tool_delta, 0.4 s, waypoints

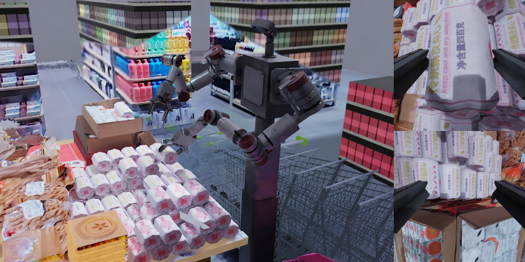R -226 656 2002, -34 82 -45, -76 -52 -38, 82. L -150 764 1768, -59 69 42, 80 43 40, 79. Camera 1020, 0 34 94, 100 0 0

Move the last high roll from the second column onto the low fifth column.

R500500500501500501501 L538531574500501502459
